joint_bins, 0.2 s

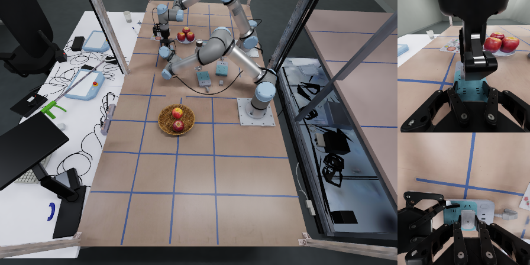R joints 88 -53 82 -120 -90 -10, 704 -263 58, -1 0 -100, 15 -99 0, 36. L joints -110 -151 -66 -24 42 53, 698 -231 39, 6 -81 -58, -100 -8 0, 68. Camera 445 1128 1024, -3 -49 -87, -100 -1 4

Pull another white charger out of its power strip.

125 127 123 138 136 126 0 129 132 123 130 126 127 198
